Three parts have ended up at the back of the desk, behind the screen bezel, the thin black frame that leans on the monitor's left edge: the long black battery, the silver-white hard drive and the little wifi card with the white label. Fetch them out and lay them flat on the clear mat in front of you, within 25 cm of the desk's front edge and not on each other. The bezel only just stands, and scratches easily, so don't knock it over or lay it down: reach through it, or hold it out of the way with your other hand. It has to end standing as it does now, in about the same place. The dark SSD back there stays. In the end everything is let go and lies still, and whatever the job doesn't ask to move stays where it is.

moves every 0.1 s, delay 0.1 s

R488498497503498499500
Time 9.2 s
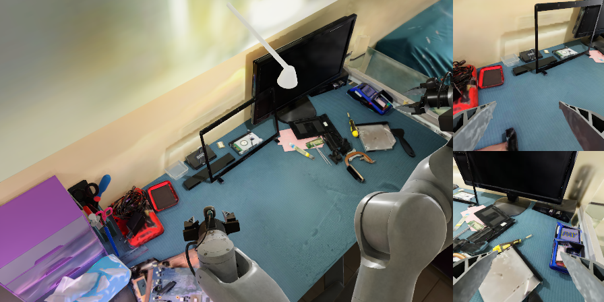C551 R651725486433557548557497582078e728646400 L487728375486560579598497520079e551683270

R476496494507496498500
R465494490509494498500
R463495489509494498500
R463495488509493498500
R463495488508493498500
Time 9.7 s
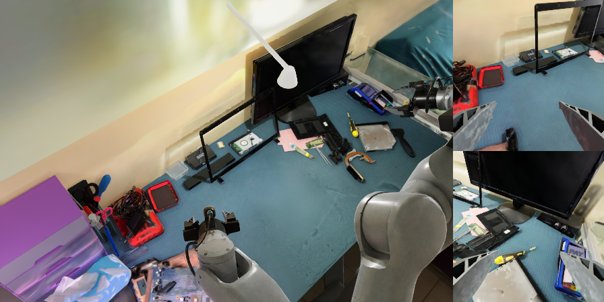C551 R637722483432552552550480585078e727647403 L487728375486560579598497520079e551683270

R462495488508494497500
R462495488509493497500
R475497491505495499500
R477499492505496499500
R470498491508495497500
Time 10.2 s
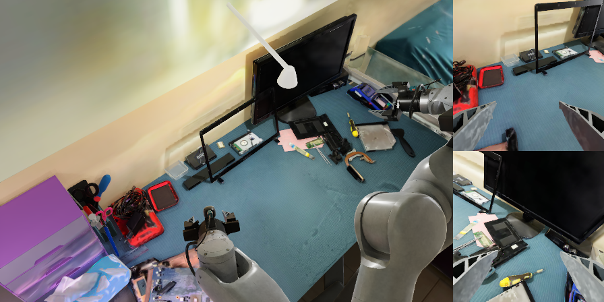C551 R623720480430547554542466584078e724649410 L487728375486560579598497520079e551683270

R461497487508493497500
R475498491505495499500
R476498491505495499500
R470497491508495498500
R461497487509494497500
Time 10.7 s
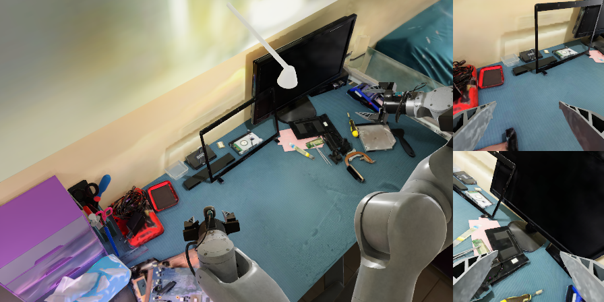C551 R608718477428543554533452582078e719652419 L487728375486560579598497520079e551683270

R475499490505495498500
R475499490505495499500
R470498492508495498500
R462498488508493497500
R476499492505496498500
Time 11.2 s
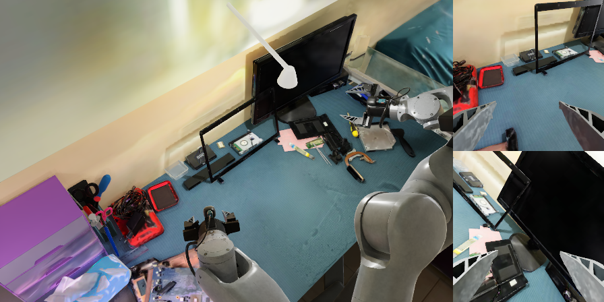C551 R594717473425539553524441577078e711655430 L487728375486560579598497520079e551683270

R475498494506496499500
R469497494508495498500
R462497490509493497500
R475497493506495498500
R475497493506496499493
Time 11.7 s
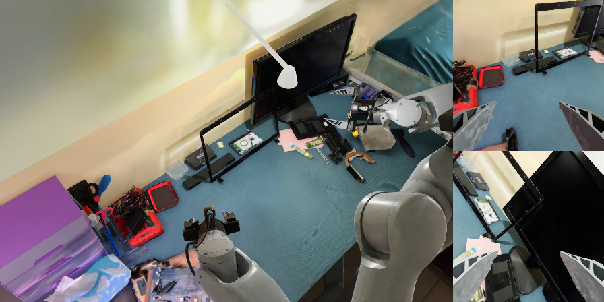C551 R580716469422536552515431571078e701659439 L487728375486560579598497520079e551683270

R469497494509495498493
R461497490509493498500
R476497494505496499500
R475496494506496499495
R469497495509495497495
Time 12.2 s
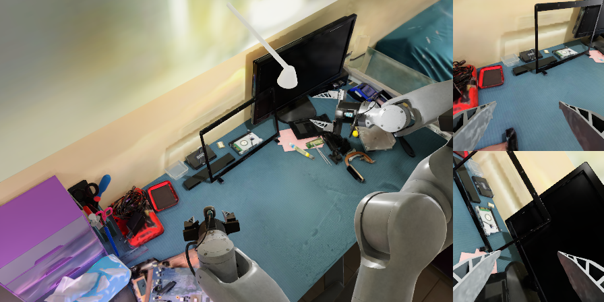C551 R568715467420532551508422562070e689662446 L487728375486560579598497520079e551683270

R461496491510494497500
R475497494506496499500
R475497493506496499495
R469498495509495498495
R461497491510493498500
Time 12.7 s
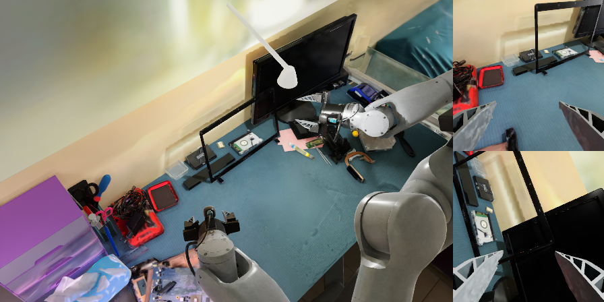C551 R553714464417528549500413550063e676663450 L487728375486560579598497520079e551683270

R477499494505496498500
R477499494505496498500
R469499495509495498500
R462498491510494498500
R476500493506497498500
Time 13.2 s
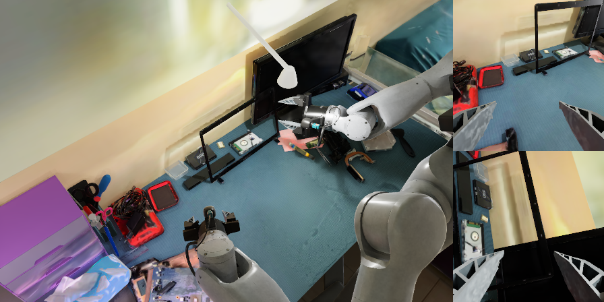C551 R538713461414525545493407537063e662664452 L487728375486560579598497520079e551683270

R477499494506497498491
R474500495507496498491
R473499494507495498495
R478499495506496498500
R485498496504498499500
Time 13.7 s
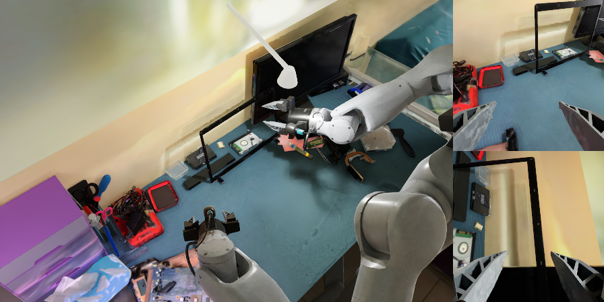C551 R527713459412523542487404526054e651663452 L487728375486560579598497520079e551683270

R488499497503498499500
R489500498503498499500
R489499498503498500500
R491500497
R493500498502499499500
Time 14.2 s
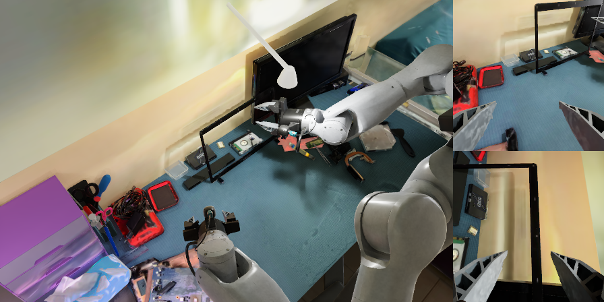C551 R522713458411522541486403522054e646663452 L487728375486560579598497520079e551683270

R494500499
R494499499502499499500
R494500499
R495500499
R497500500
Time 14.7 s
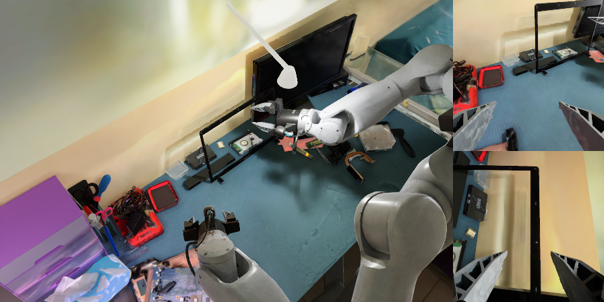C551 R519713457411522540485403519054e643662451 L487728375486560579598497520079e551683270

hold
hold
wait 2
R492499505
R485498510
R482497512501501500500
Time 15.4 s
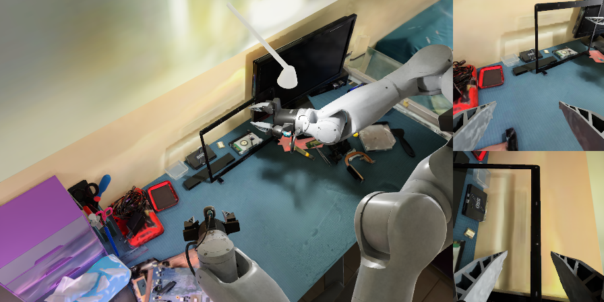C551 R516713459411523540484403519054e640662450 L487728375486560579598497520079e551683270

R481498511
R482500507
R484501506
R489503503500500501480
R493503502500500501480
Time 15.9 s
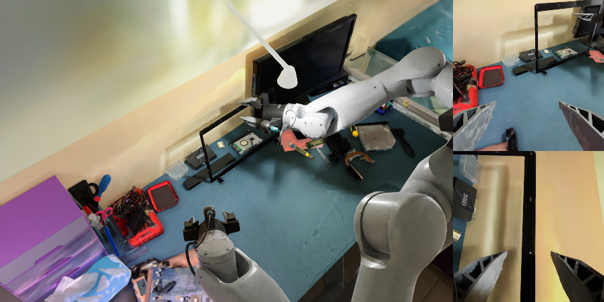C551 R508713464412522541485403518045e634663448 L487728375486560579598497520079e551683270

R497502500499500500460
R499500500500500500464
R500500499500500500479
R500500499500500500484
R500500499500500500485
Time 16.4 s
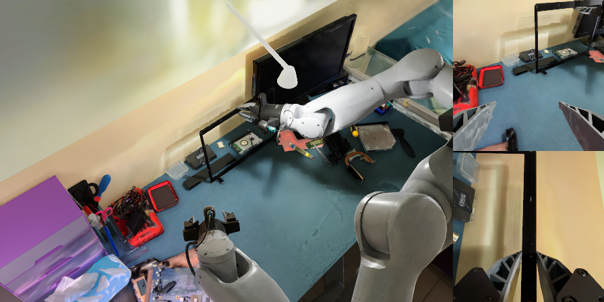C551 R507714464412522541485403518015e634663448 L487728375486560579598497520079e551683270

R500500499500500500485
R502493497
R504485495
R505480496
R505478497
R503486498
R501494501
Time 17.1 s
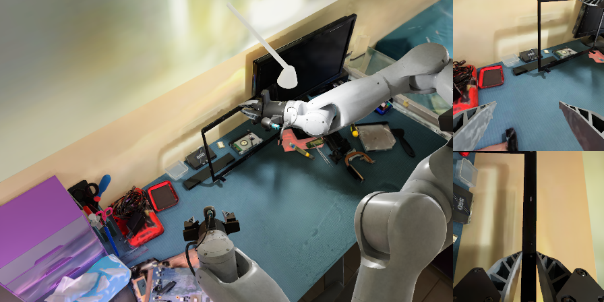C551 R509707461411522541485403518015e636660449 L487728375486560579598497520079e551683270

R501499502
hold
hold
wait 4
R510494501 L500504507498504501500
R520488502 L500508515495507503500
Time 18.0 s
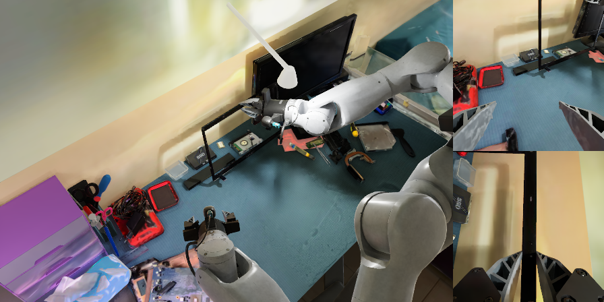C551 R511706461411522541485403519015e639658450 L487729376487560579598498518079e548682271

R528485508 L500510521493510504493
R532485511 L500510522493511504493
R531487512 L499509520493510504500
R530491516 L499510520493510504495
R531494519 L499511522493511504500
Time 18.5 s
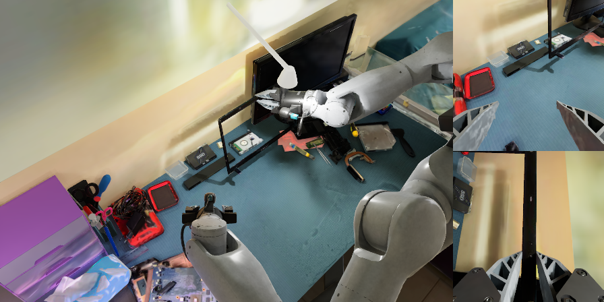C551 R525699465411522541485403519015e652653453 L487734386496569572600505500071e534676278

R532495521 L499510521493510504500
R531496522 L498509521493510505495
R531498524 L499510521493511505500
R530499524 L498510520492510504500
R530499524 L495508520493510505500
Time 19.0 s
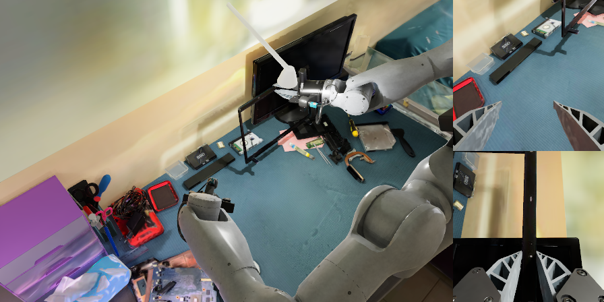C551 R539697475411522541485403519015e667650453 L488741396504578563598510481064e520669290

R530499524 L496505525494511505500
R530499524 L499504528496509503500
R530499524 L499505528496509503492
R531498524 L500508526494510503492
R530499524 L501507526494510503500
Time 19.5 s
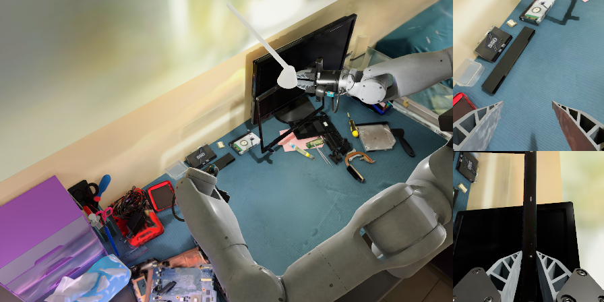C551 R554696485411522540485403519015e680648450 L487746406509586550591514461057e516679305

R531498526 L500507526495510503495
R531499526 L500508525495510504500
R531499526 L501508524494509504500
R531499525 L501509525494510503495
R532499525 L501510527494511503500
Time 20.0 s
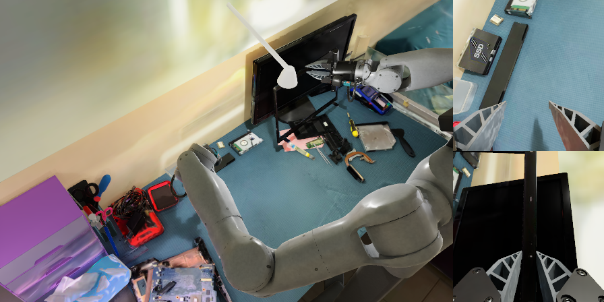C551 R568696496411522540485403519015e691648446 L486751417510592538581514443051e514683324

R529499524 L501509524494510503500
R524500520 L501509526494509503500
R518500515 L500509525494508503500
R514500511 L502508523495508502500
R511500509 L501506518496506502500
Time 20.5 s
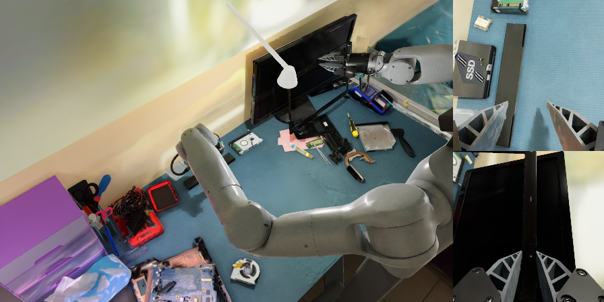C551 R578695504411522541485403519015e696648443 L486756428511596526570511429049e515683343

R507501506 L501504510498503501500
R503501503 L501503508499503501500
R501501501 L499504508498503501500
L501504509498502501500
L501503508498502501500e502492513
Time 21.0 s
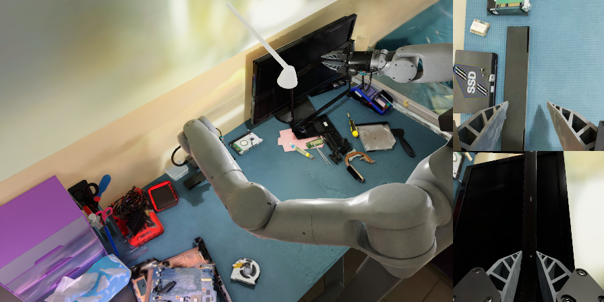C551 R579695505411522541485403519015e697648442 L486758433510597522566510425049e517682353

L500502506e501492511
L498501505499502502500
L500502506499502501500
L501503506
L500501504499501501500
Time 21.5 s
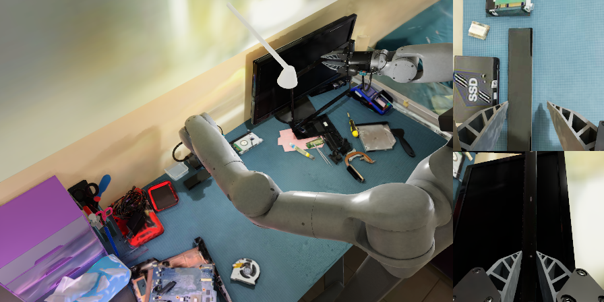C551 R580695506412522541485403519015e697648442 L486760436510598520564509423049e519680358

L500500502
hold
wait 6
L498503503
L496506506502500501500
L498509505
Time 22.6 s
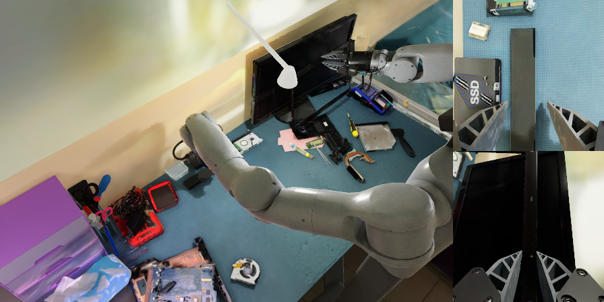C551 R580695506412522541485403519016e697648442 L485761438508598521563511423049e520679361

L500512501
L502512500
L502510500
L503507497498500498494
L504504494496500497494
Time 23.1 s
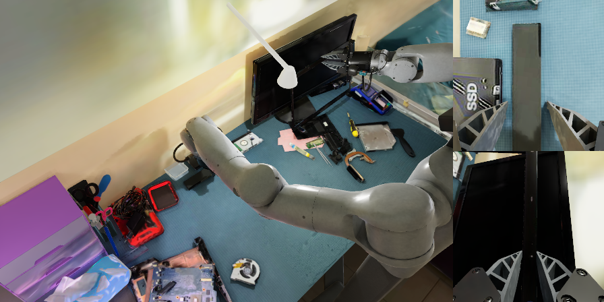C551 R580695506412522541485403519016e697648442 L485765438509597521563511423046e523680364

L506503493496500497494
L507503492496500497500
L504503494497500498460
L502502497499500499460
L502502498500500500465
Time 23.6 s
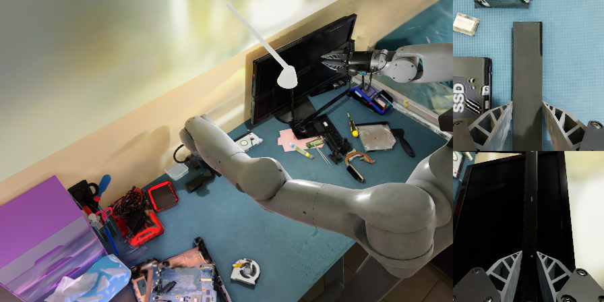C551 R580695506412522541485403519016e697648442 L487765436512598516563505423036e524679367

L502502498500500500465
L501502498499500499465
L502494496
L504486493
L504481493
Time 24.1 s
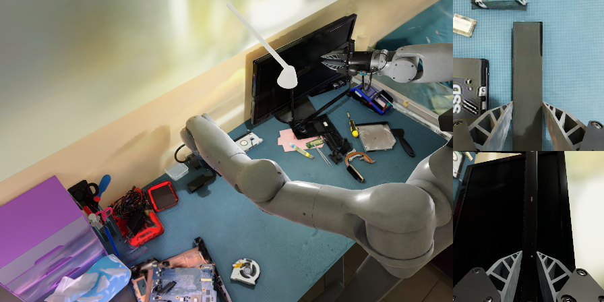C551 R580695506412522541485403519016e697648442 L488763435512598515564504423036e522679365

L504480494
L502487497
L500495500
hold
hold
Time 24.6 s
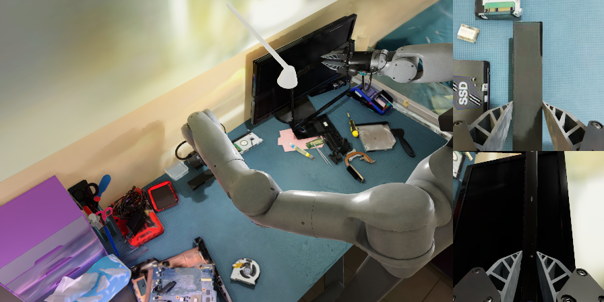C551 R580695506412522541485403519016e697648442 L489758433512598515563504423036e518680355

L510498491
L519498482
L524499475501502500490
L525499474
L526499474
L515499484
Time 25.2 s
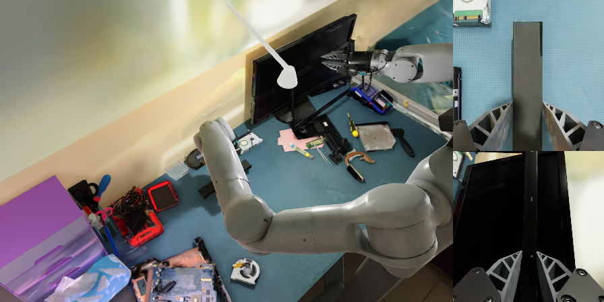C551 R580695506412522541485403519016e697648442 L501757422512598516563505422036e514682340

L515499484e494493480
L521497479e493492474
L525499472499502501490
L516500482
L517499483
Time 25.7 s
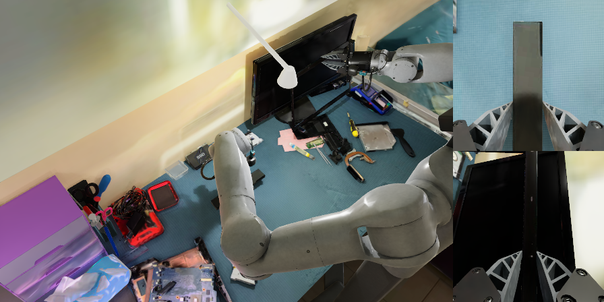C551 R580695506412522541485403519016e697648442 L511757413512598515562504421036e512680328

L521498479
L527498474500502499490
L516499483
L516499483
L521497479
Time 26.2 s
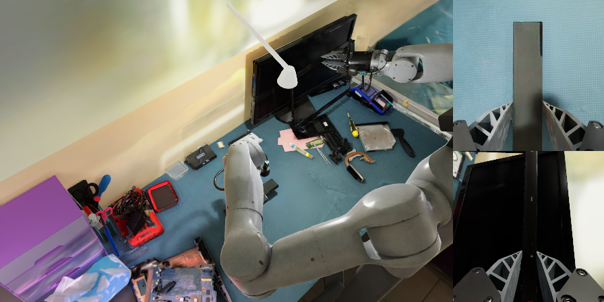C551 R580695506412522541485403519016e697648442 L521757404513598515561505421036e512679319

L527498474
L516499483
L517499483500501500490
L521497479
L528498474500502500490
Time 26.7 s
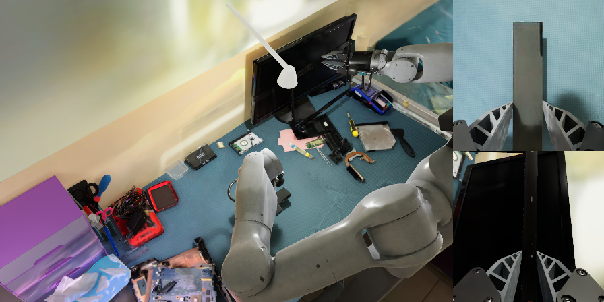C551 R580695506412522541485403519016e697648442 L532756393513598515561504421036e512676310

L517499483
L517498483
L521498479
L528498473
L518499482
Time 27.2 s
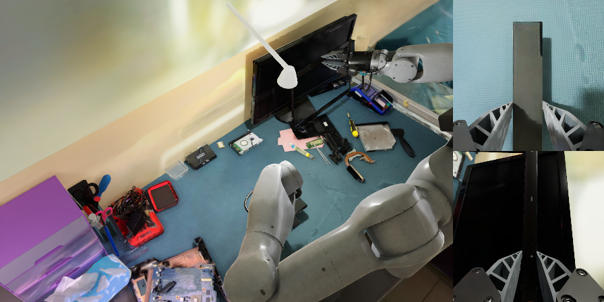C551 R580695506412522541485403519016e697648442 L543756383512598515560505420036e513672303

L517499482500502500490
L522498479
L529498473
L519499481
L515506484
